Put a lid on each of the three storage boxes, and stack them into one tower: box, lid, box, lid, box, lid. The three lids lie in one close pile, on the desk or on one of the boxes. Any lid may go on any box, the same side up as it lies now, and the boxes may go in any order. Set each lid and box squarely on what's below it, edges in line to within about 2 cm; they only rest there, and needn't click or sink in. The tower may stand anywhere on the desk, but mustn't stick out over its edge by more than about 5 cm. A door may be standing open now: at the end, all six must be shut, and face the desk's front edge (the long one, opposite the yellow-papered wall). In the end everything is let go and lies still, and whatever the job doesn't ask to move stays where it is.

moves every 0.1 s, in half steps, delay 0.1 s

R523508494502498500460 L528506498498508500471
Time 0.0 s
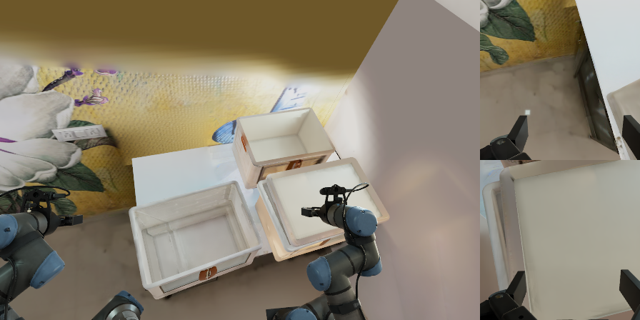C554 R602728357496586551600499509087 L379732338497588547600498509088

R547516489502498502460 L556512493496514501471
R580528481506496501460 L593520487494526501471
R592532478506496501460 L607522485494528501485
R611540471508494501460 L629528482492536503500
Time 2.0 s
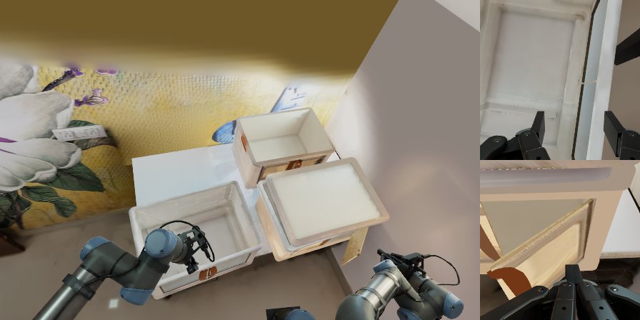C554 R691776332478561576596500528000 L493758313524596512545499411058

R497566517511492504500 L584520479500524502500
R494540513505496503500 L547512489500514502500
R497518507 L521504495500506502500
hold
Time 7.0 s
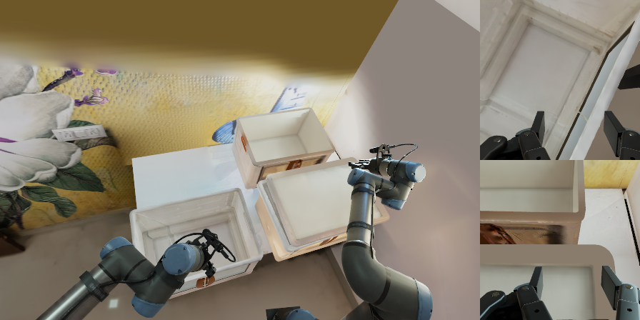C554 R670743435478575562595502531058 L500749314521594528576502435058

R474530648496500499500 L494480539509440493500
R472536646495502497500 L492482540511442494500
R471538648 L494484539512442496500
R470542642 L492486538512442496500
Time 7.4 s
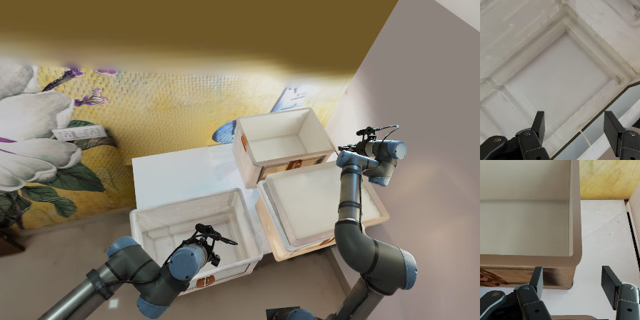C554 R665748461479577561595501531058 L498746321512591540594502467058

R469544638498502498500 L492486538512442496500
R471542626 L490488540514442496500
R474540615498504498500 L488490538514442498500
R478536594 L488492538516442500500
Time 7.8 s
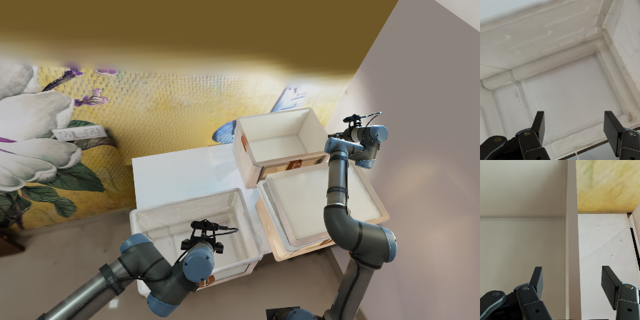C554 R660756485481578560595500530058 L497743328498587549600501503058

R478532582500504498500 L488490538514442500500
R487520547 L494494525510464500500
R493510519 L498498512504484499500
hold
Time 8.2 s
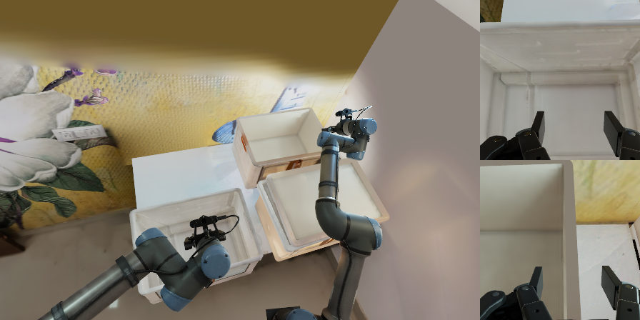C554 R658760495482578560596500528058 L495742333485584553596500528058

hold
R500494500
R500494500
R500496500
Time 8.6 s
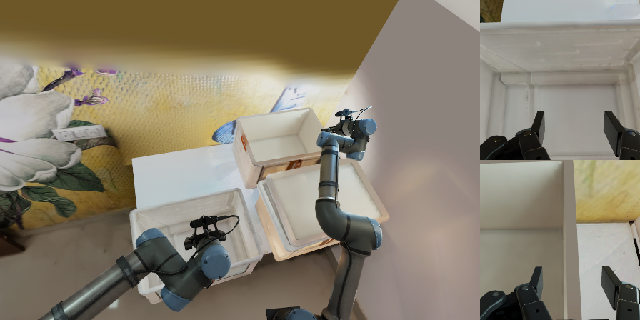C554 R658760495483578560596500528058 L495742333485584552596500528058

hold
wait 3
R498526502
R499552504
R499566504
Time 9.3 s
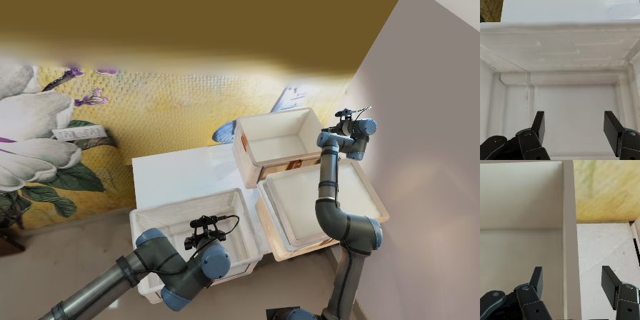C554 R658765495483578560596500528058 L495742333485584552596500528058

R499560504
R499548504
R499538504
R498526502
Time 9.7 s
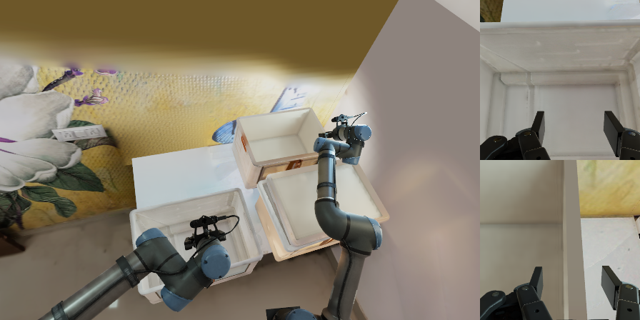C554 R658772496483578561596500528058 L495742333485584552596500528058

R498518502
R500508502498498500486
R500508502498498500486
R500506500500500500460
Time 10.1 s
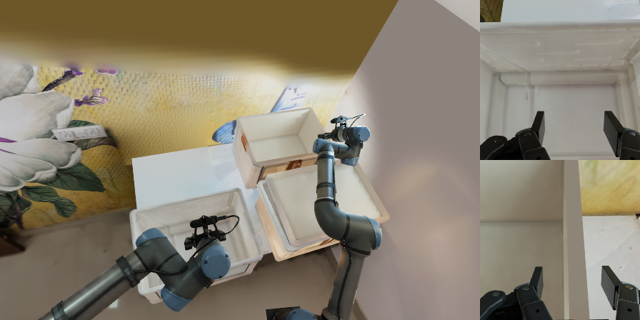C554 R657773496482578560596500529045 L495742333485584552596500528058

R500506500500502500460
R500502500500500500460
R498496502500500500472
R500504500500500500488
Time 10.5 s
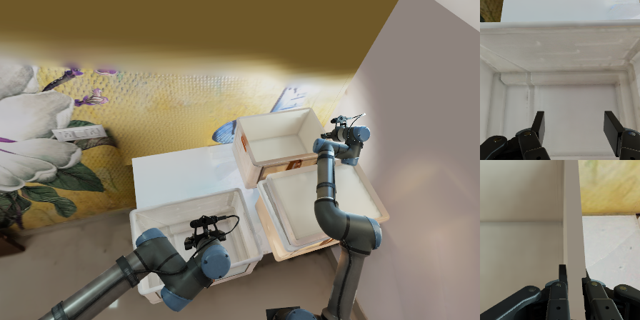C554 R658773496482578560596500529012 L495742333485584552596500528058

R500504500500500500489
R500504498500500500489
R500504498498500500489
hold
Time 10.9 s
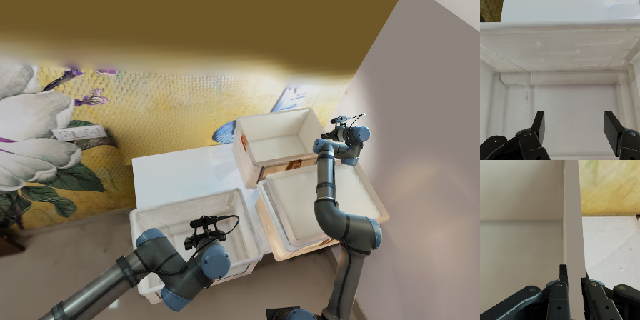C554 R658773496482577561596500529012 L495742333485584552596500528058

hold
hold
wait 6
R489496494
R477490485
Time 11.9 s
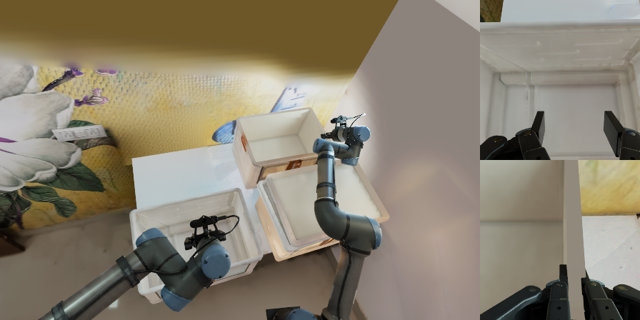C554 R658773496482578560596500528012 L495742333485584552596500528058

R486490478
R506490477502502500490
R530490485502506500490
R540490494502508500490
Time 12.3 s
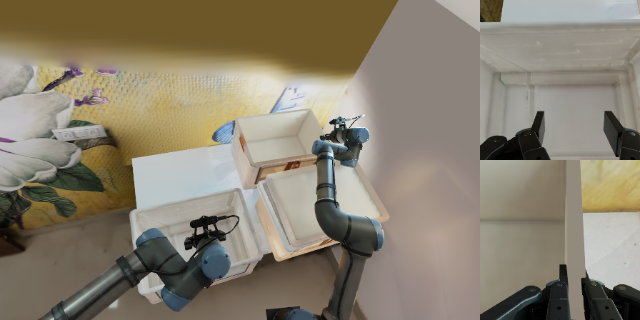C554 R657773492483578560596500528012 L495742333485584552596500528058

R483490484
R420492468
R369490450500498500490
R363490453500496500490
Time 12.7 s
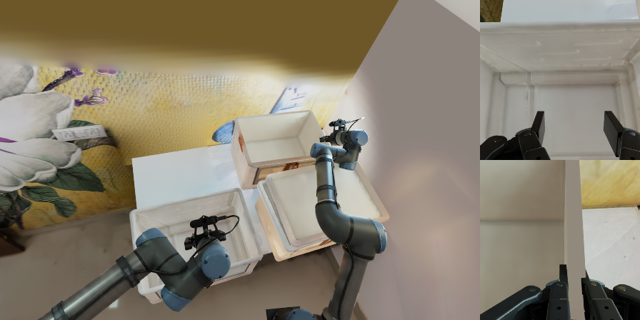C554 R648773487484578561597500525012 L495742333485584552596500528058

R500500500500500500490
R500500500
R575494539
R572476543
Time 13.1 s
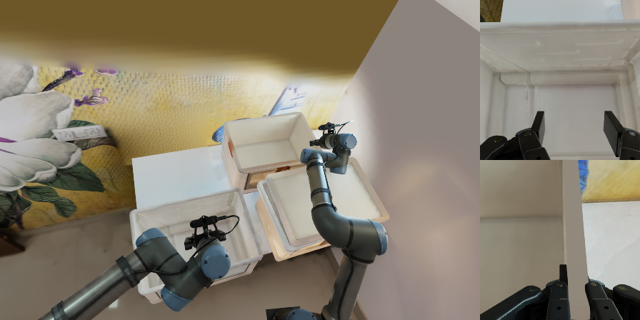C554 R638777482484579559597500526012 L495742333485584552596500528058

R598466556
R597470548506502499490
R523496506
R515492508
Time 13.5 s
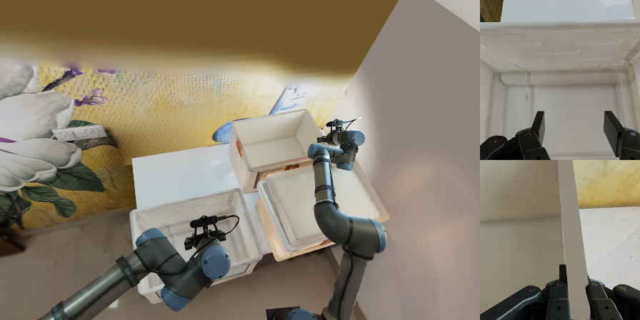C554 R651774489484578560597500526012 L495742333485584552596500528058

R511492504
R502490502
R502490502
R502492502
R502492502
R500492502
R500494502
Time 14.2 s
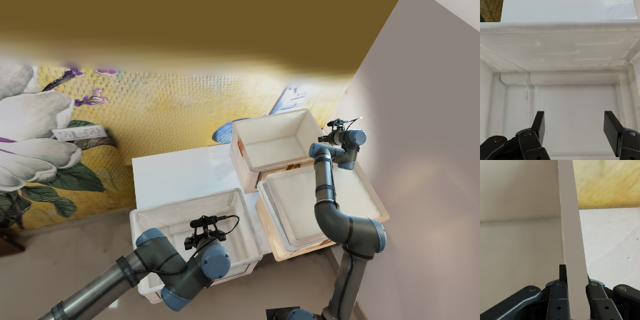C554 R652773490484578560597500525012 L495742333485584552596500528058

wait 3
R506502501
R513504504
R517506503
R515508504
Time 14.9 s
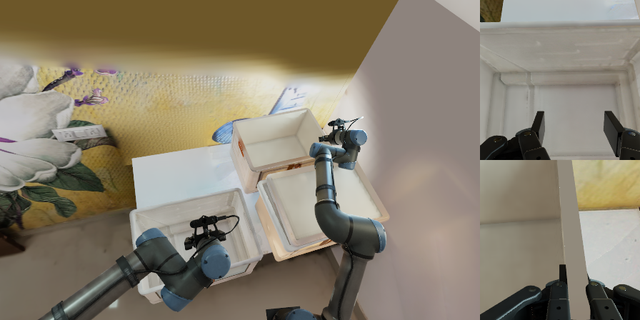C554 R654773490484578561597500525012 L495742333485584552596500528058

R510508502500500500540
R510504502500500500540
R506502501500500500540
R502506500498500500536
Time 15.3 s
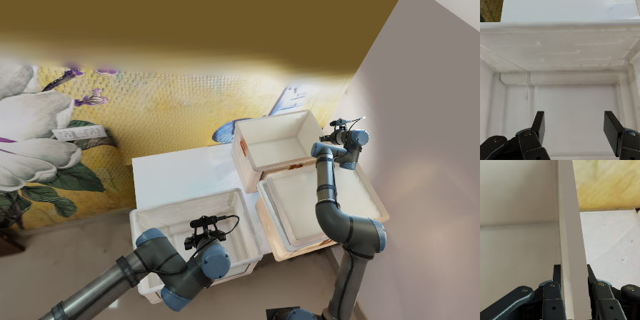C554 R656772491484577562597500525041 L495742333485584552596500528058

R500510498498500498523
R500510498498500498511
R500510498
R498506500
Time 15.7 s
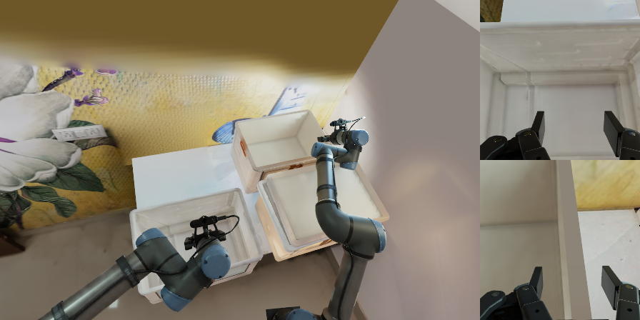C554 R656773491485578561597499525058 L495742333485584552596500528058

R498506498
R498504500
R500504500
hold
hold
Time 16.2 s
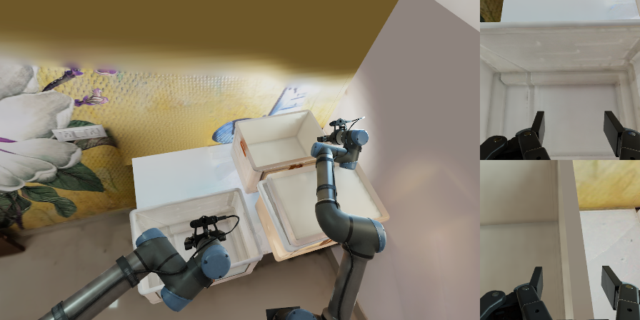C554 R656773491485578561597499525058 L495742333485584552596500528058

hold
R500472500
R500442500
R496410499 L494500487
R489400496 L488500476
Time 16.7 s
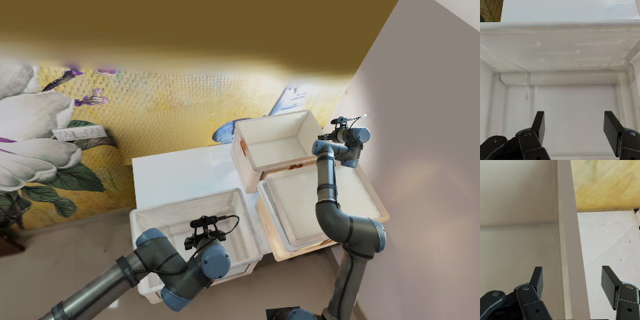C554 R656766491485578560597499525058 L495742332485584552596500528058

R447418482 L475500445
R404440470498500500500 L466500426500498500500
R364470457496498501500 L460500415
R355482454 L461500419
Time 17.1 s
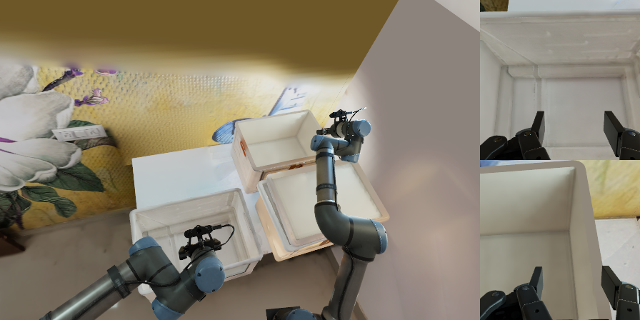C554 R642755486485579559597500526058 L490743321484584552596500529058

R349494451498498498500 L464502423500498502500
R349492451498498498500 L463502421
R349492451 L462502423
R349494451498496500500 L460502423
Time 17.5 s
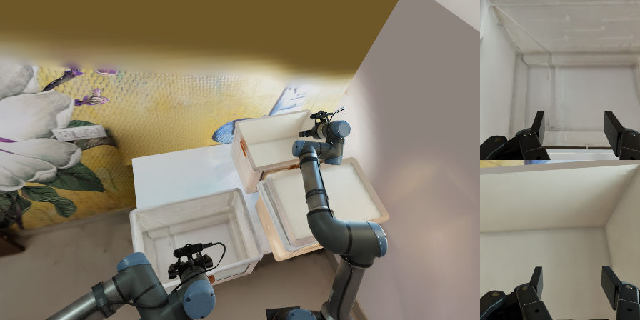C554 R611755476484581557596500527058 L482743305483584552595501530058

R348496449 L462502425
R350498447498496498500 L462502425
R350502445 L462502427
R352502446 L461504429
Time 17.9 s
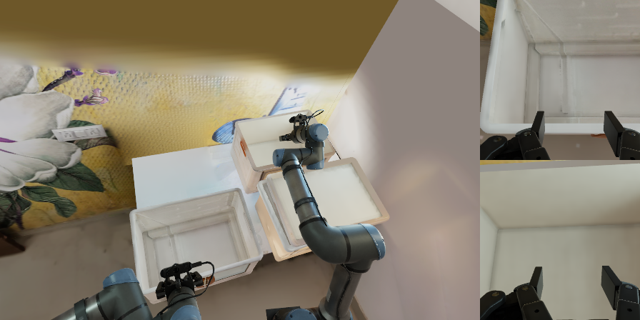C554 R588756468484582556596499529058 L476744294483584552595501530058

R354504446500498500500 L463504431
R356504446 L463504431500502498500
R368506448500496500500 L466504437
R379506452 L467504442
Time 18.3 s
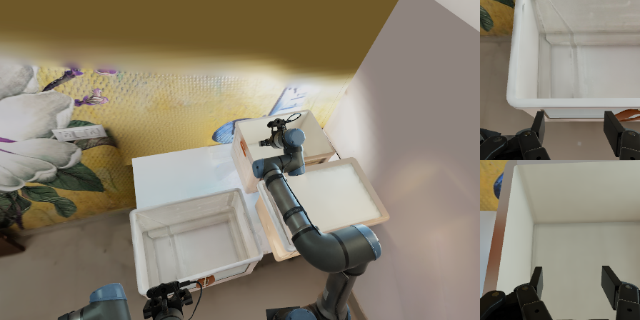C554 R562758458483582555595499530058 L470744282484584552596500529058

R403506461 L473504454
R414506465 L476502461
R452504479 L486502478
R478498491 L494500489
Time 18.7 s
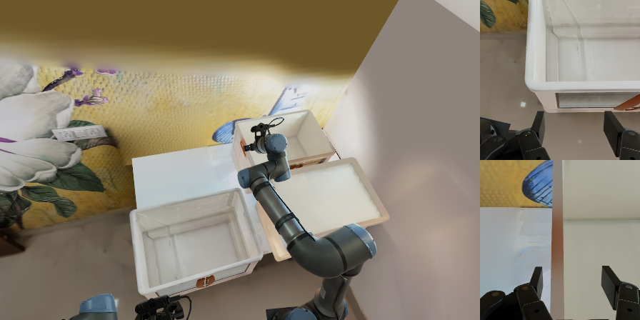C554 R546760452483582555595499531058 L465745274484584552596500529058

R500496500
R500496500
hold
R500496500
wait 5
R502526498500498502500
R503554495
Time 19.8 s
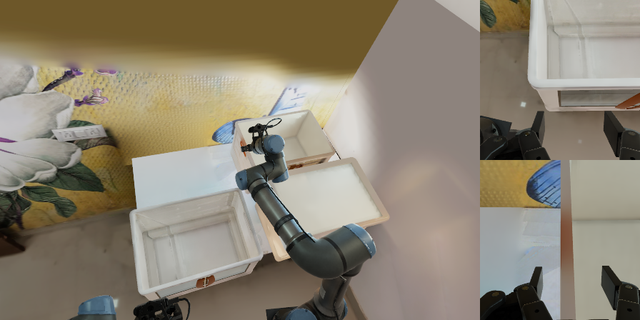C554 R546759452482581555595499531058 L465745274484584552596500529058

R505572493
R503568495498500500500
R504554497
R502544498
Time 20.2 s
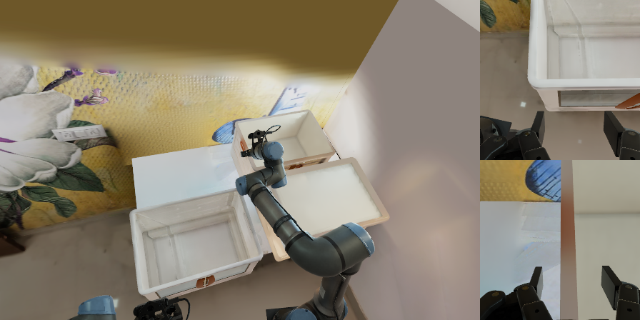C554 R547771451481581555595501532058 L465745274484584552596500529058

R502526498
R500516498
R500508500498500498486
R500508500498500498486
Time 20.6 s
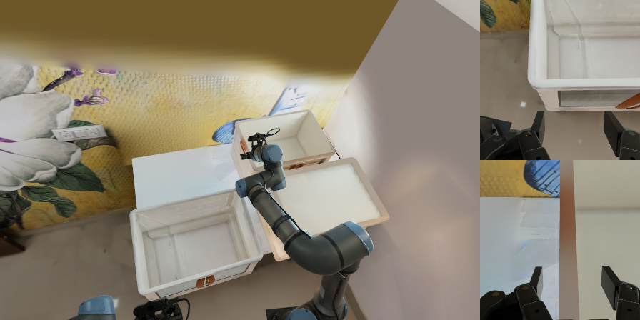C554 R547773451481582555595500532052 L465745274484584552596500529058

R500506500498500500460
R500504500500500500460
R500502500500500500460
R500502500500500498472
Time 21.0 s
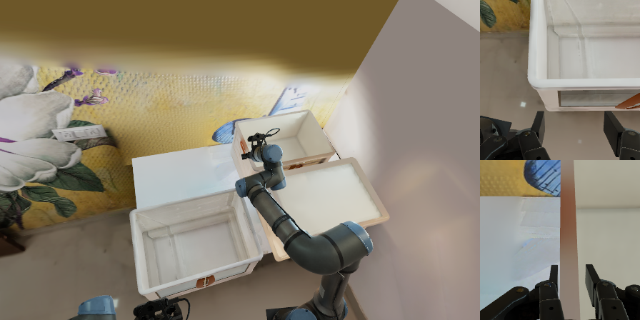C554 R547774451481582555595501532012 L465745274484584552596500529058

R500502500498500500487
R500502500498500500489
R500502500500500500489
R500502500500500500489
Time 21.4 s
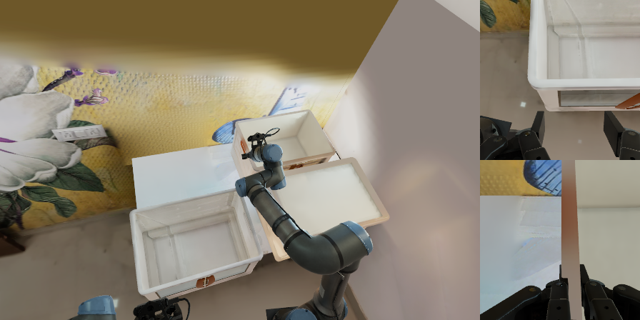C554 R547774451481582554595501532012 L465745274484584552596500529058

hold
hold
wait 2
R487494494
R476486490
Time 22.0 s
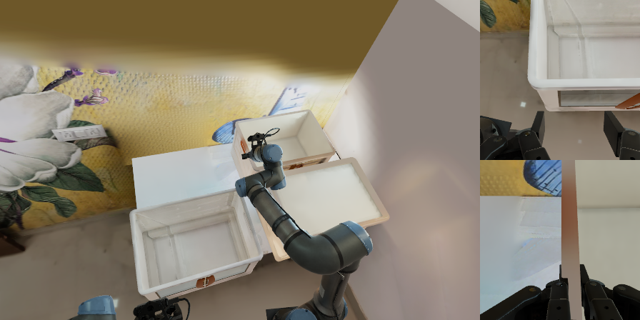C554 R547774451481582554595501531012 L465745274484584552596500529058

R442488477
R500500500
R500500500
R541502518
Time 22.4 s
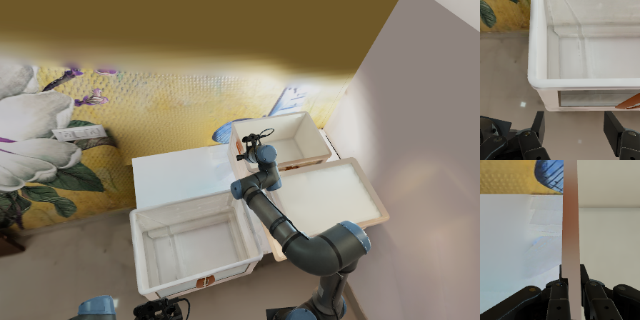C554 R545774450481582554595501532012 L465745274484584552596500529058

hold
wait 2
R498492500
R498484500
R498478500
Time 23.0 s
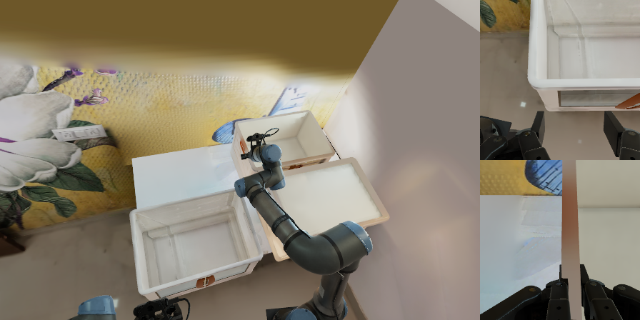C554 R546773450482582553595501531012 L465745274484584552596500529058

R498472500
R496474499
R492478499
R481484497
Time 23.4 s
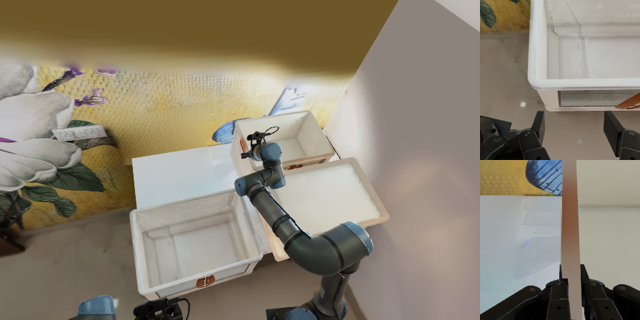C554 R545771450482583553595501532012 L465745274484584552596500529058

R473486494
R466488491
R466490491
R468490491
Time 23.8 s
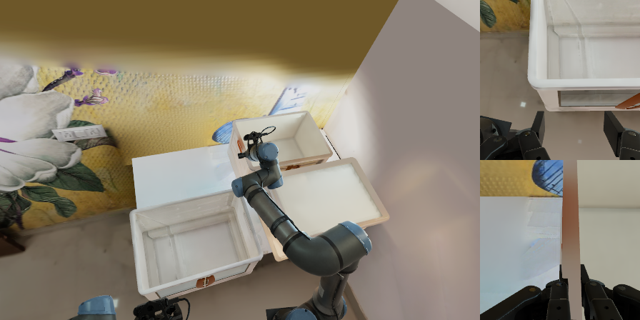C554 R540771449482582554595501532012 L465745274484584552596500529058

R470490492
R470490490
R470490490
R466490491502502500490
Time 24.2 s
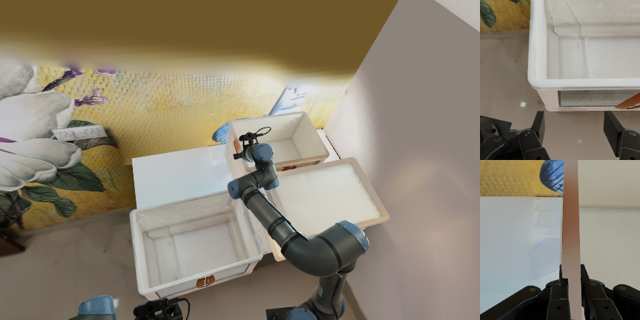C554 R534771447482582554595501531012 L465745274484584552596500529058

R468492491
R466490491
R475490494
R475490494
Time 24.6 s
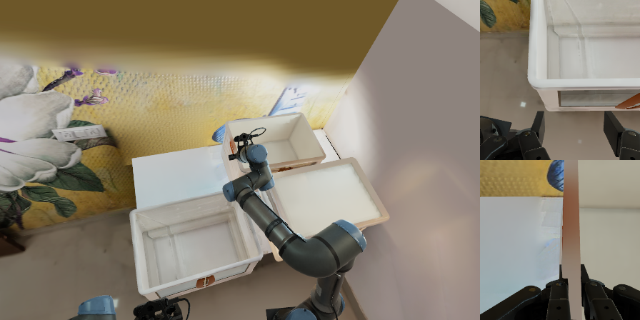C554 R529771446483583554595500531012 L465745274484584552596500529058

R475492494
R466492491
R466492491
R466492491
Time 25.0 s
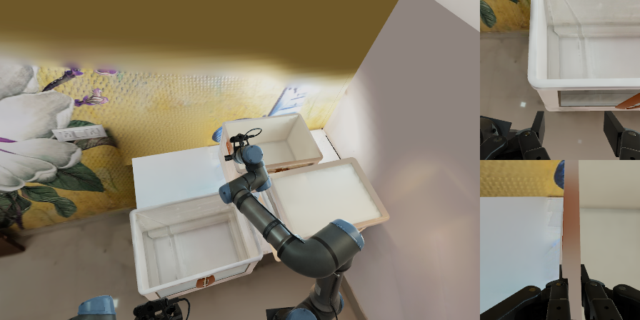C554 R525771444482582554595500531012 L465745274484584552596500529058

R466492491
R470492492
R470492492
R470492492
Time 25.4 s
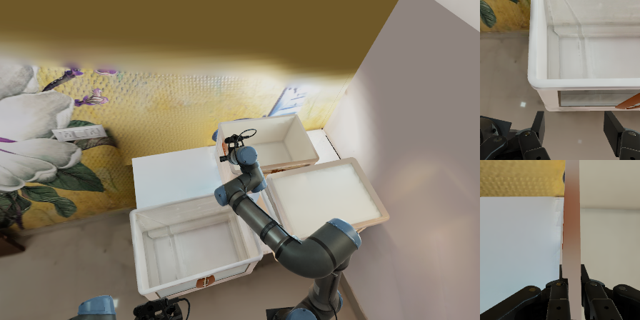C554 R519771442483582554595500531012 L465745274484584552596500529058

R466492491
R466492491
R468492491
R466492491
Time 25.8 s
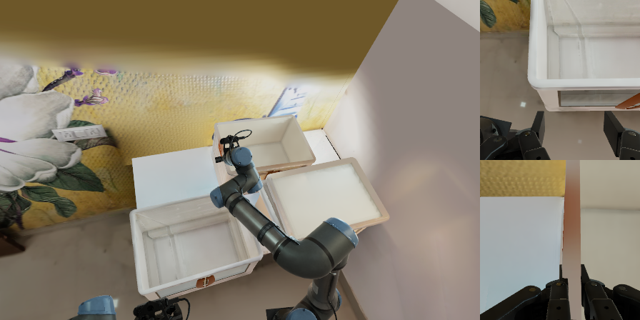C554 R513770440483582554595500531012 L465745274484584552596500529058

R466492491
R473494494
R475494494
R472492492
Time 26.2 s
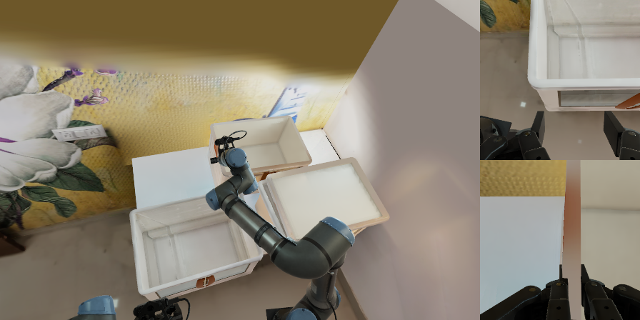C554 R509771439483582554595500531012 L465745274484584552596500529058

R466492489
R466492489
R466494491
R466492491
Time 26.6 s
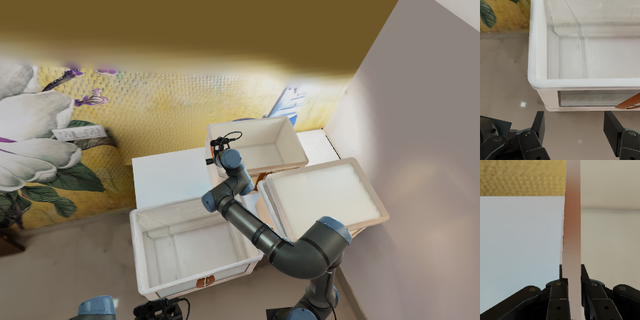C554 R502771437483582554595500531012 L465745274484584552596500529058

R466492491
R472492492
R472492492
R472492492
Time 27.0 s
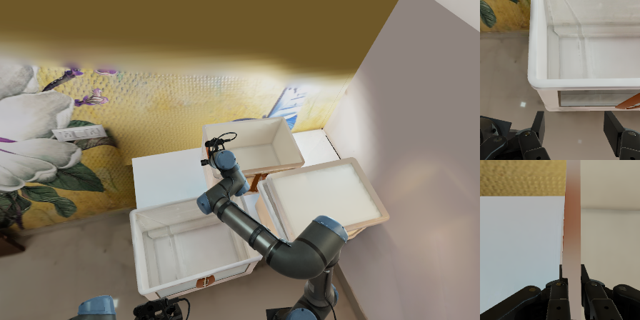C554 R498771435483582554595500531012 L465745274484584552596500529058

R468492489
R468492489
R468492489
R466492491
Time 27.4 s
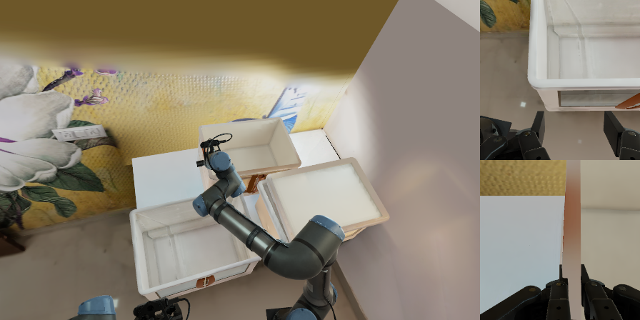C554 R493770433483582554595500531012 L465745274484584552596500529058

R466494491
R472494492
R472492490
R472492490500502502490
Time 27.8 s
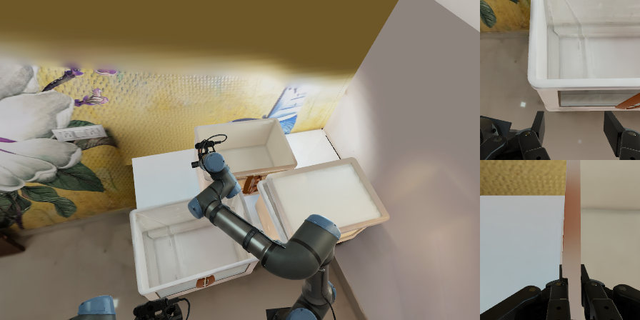C554 R488771431483582554595500531012 L465745274484584552596500529058

R466492489
R468494489
R468492489
R468492489
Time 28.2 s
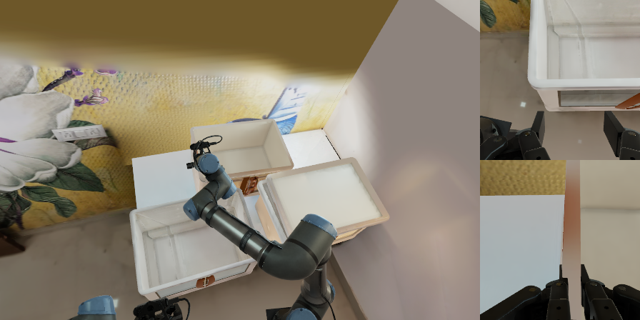C554 R482771429483583554595500530012 L465745274484584552596500529058

R468492489
R472494490
R472492490
R472492490
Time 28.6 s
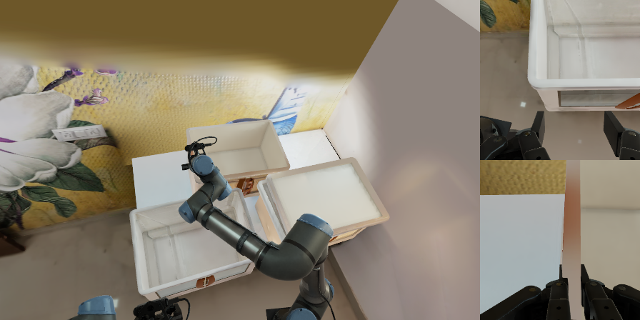C554 R477771427483583554595500530012 L465745274484584552596500529058

R468492489
R468494489
R466492489
R468492487
